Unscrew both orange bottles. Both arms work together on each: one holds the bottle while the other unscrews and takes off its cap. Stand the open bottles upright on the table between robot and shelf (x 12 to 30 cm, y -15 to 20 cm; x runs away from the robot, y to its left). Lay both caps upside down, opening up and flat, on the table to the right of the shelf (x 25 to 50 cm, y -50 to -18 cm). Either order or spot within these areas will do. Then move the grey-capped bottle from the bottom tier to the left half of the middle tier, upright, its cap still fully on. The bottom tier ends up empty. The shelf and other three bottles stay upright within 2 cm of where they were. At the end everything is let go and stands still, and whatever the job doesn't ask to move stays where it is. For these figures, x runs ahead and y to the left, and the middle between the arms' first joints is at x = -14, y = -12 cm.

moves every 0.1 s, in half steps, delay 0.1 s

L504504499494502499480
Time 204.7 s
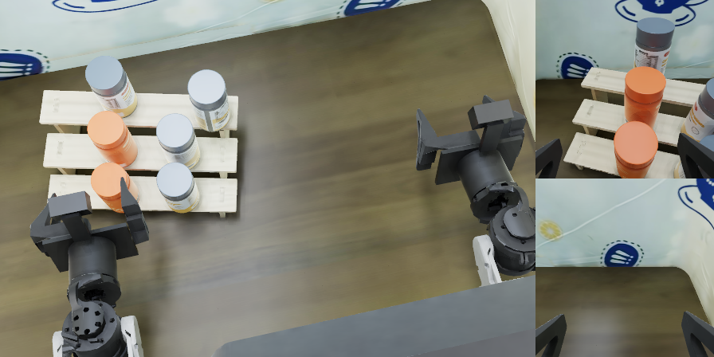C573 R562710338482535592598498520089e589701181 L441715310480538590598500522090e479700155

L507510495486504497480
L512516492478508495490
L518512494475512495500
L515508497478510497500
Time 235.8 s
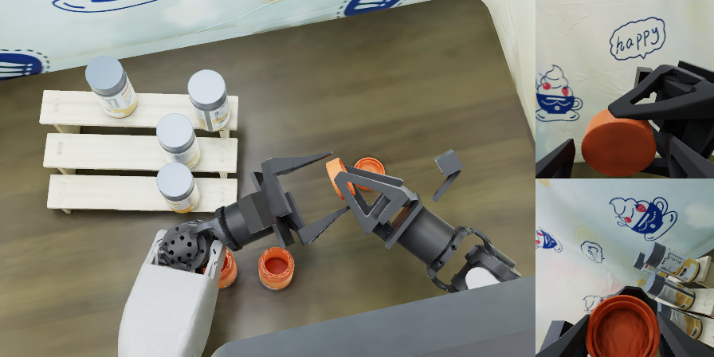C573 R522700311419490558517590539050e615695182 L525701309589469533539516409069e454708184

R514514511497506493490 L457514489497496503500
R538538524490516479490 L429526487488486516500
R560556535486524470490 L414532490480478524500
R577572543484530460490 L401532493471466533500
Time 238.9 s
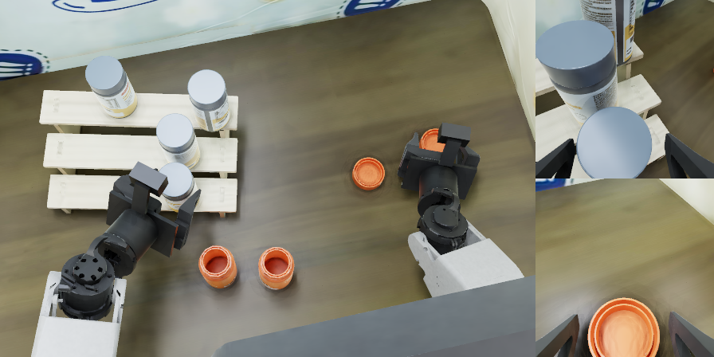C573 R571762345516550585598500482071e603705202 L469732317541551576588499453069e443700167

R495470493 L497500503502500500466
R495450485 L498500502502500500466
R496440481 L498498498500500500479
R499450475 L499494494500500500486
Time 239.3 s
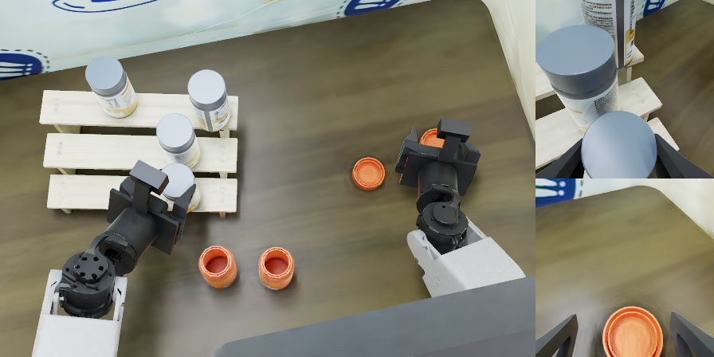C573 R568754344515549586598501483071e603705201 L469731318541550576588499453051e443700167

R503470484 L495476485500498500486
R504486493 L492462478500496500486
R505500497 L472446478500486500490
R504502499e493500492 L457440483500478498490
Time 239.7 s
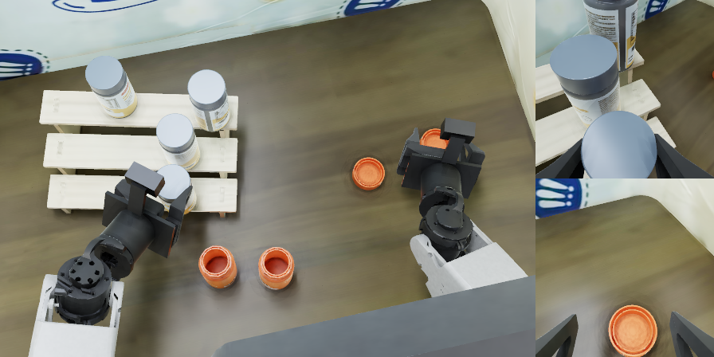C573 R568749342515549586598501483071e604704198 L467727315539551577589500455051e444700165

R505504497e491500492 L437448507502468498490
R503504497 L433462528503464497490
R497504495 L427480552501462496490
R497502497 L426486568501462496490
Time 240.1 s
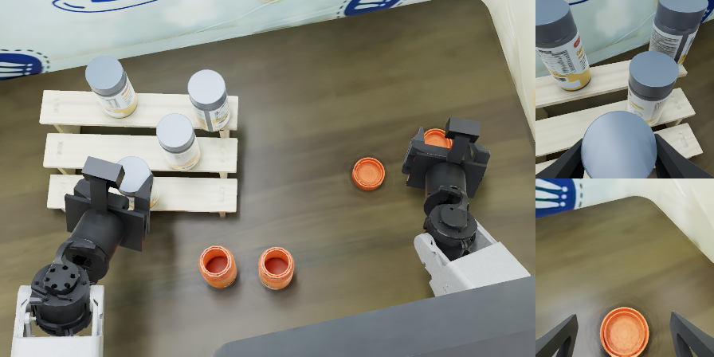C573 R570749342516549585598500482071e604704197 L453719317520551583597500476051e450701164

L423488573502464498490
L428488570504466499490
L448492552502474498490
L463494537502482498490
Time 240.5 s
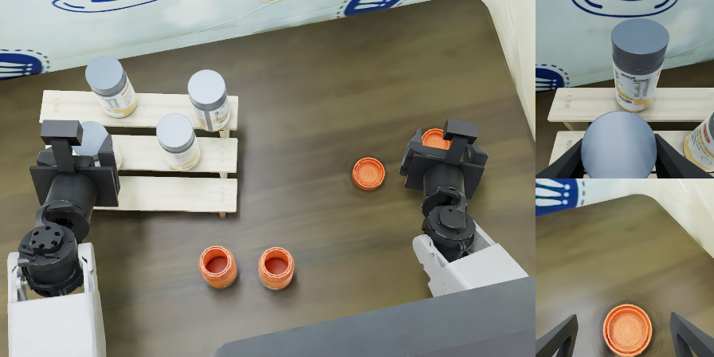C573 R569750342515550585598500482071e604704197 L438718330499551586600500501051e459707176

L486496519502492498490
L494496509
hold
hold
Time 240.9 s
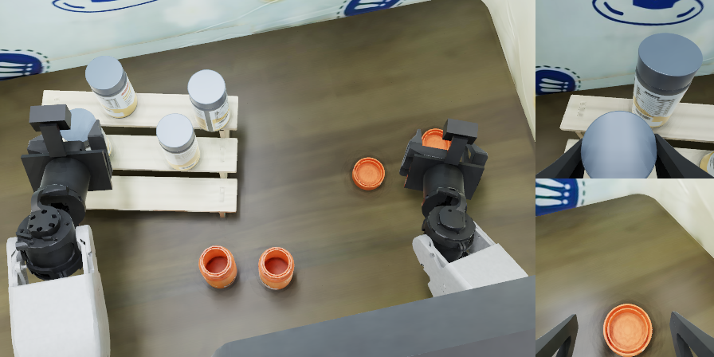C573 R569750342515550585598500482071e604704197 L435718333495550586600499507051e462708182

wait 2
L496504501
L492510500
L492516500
L493518503
L496512501
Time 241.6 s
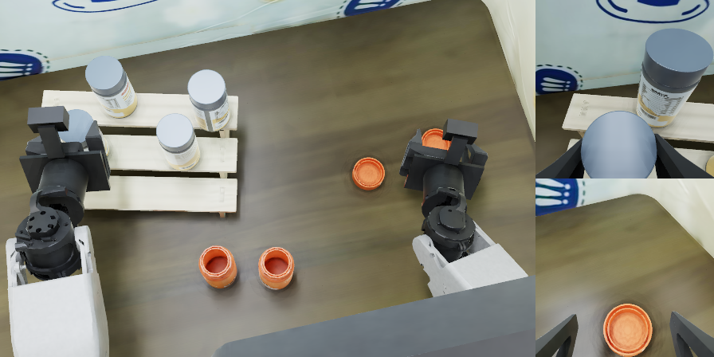C573 R569750342515550585598500482071e604704197 L434719334494550586600499507051e462708182

L498508500
L500504500500502500520
L500502500500502500520
L502494492500502500516
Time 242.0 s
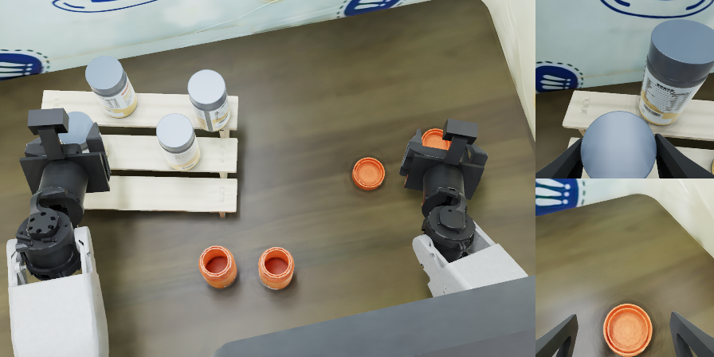C573 R569750342515550585598500482071e604704197 L433721334494550586600499507068e462708181

L503486484
L496462460
L491446439
L480432422
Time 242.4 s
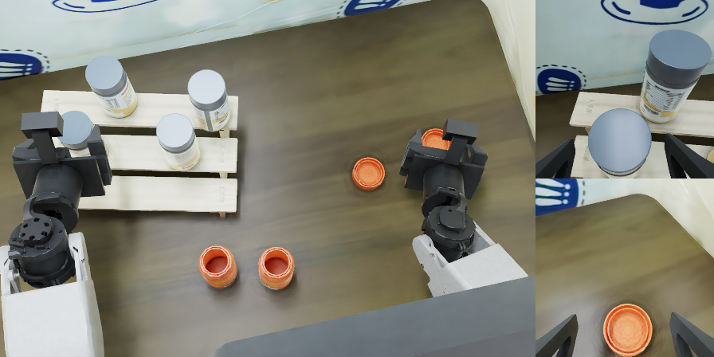C573 R569750342515550585598500482071e604704197 L432716330494549587600500507069e461707178

L477430417e468476430
L482444433e467478442
L488462452
L497486477
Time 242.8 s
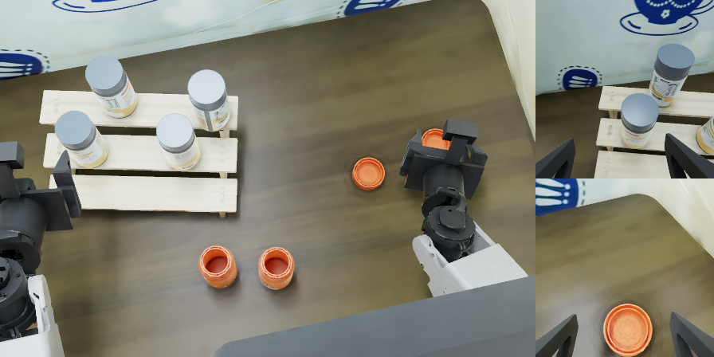C573 R569750342515550585598500482071e604704197 L427702316494549587600500507069e457704167

L504498493
L506502499
L506502499
L506502499
L506502499
L504502499
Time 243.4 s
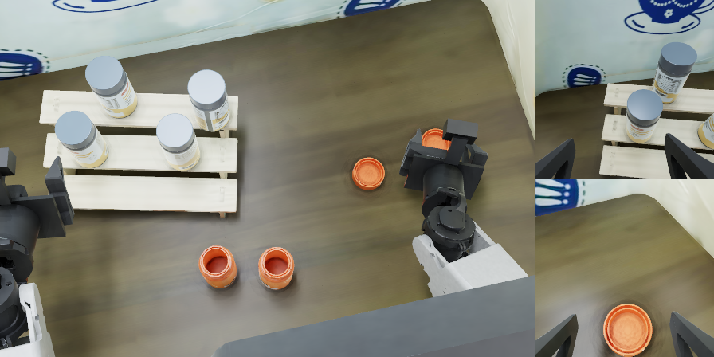C573 R569750342515550585598500482071e604704197 L426702314494550587600500507069e456703165

hold
hold
hold
hold
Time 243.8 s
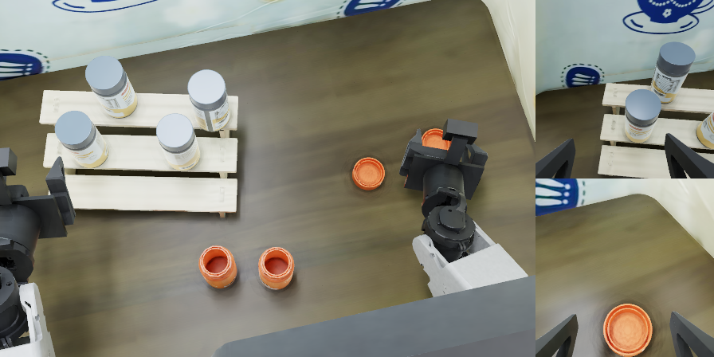C573 R569750342515550585598500482071e604704197 L426702314494550587600500507069e456703165

hold
hold
hold
hold
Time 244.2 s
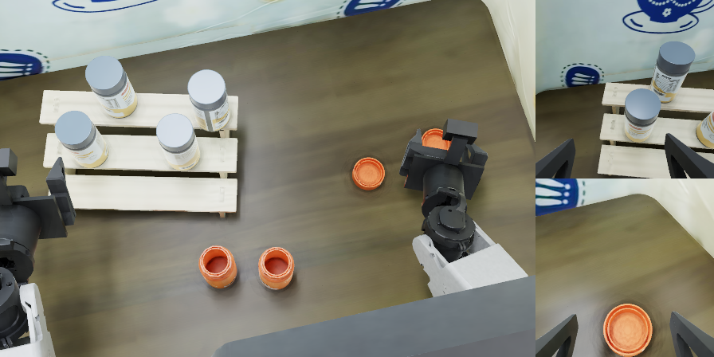C573 R569750342515550585598500482071e604704197 L426702314494550586600500507069e456703165

hold
hold
hold
hold
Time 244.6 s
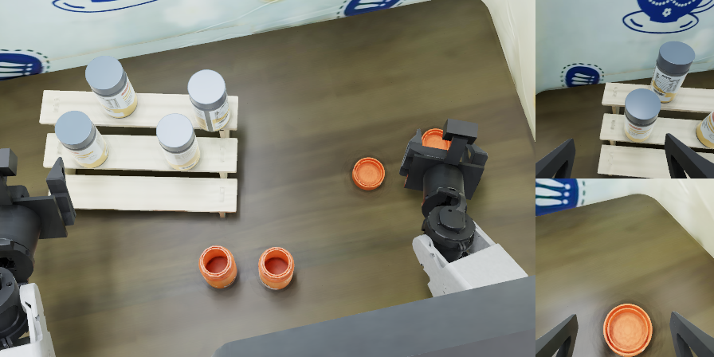C573 R569750342515550585598500482071e604704197 L426702314494550586600500507069e456703165

done
